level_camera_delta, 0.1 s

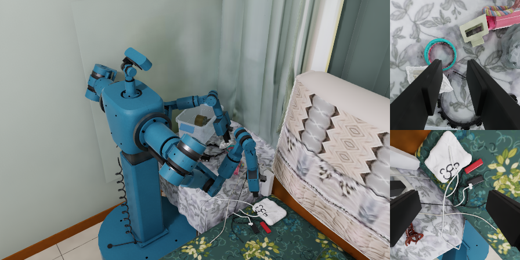R 287 1145 1185, 21 97 14, -10 16 -98, 72. L 195 1208 1666, 32 94 -13, -41 1 -91, 26. Camera 1314, 0 56 83, 100 0 0

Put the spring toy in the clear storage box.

R500500500500500500500 L499503499500500500498
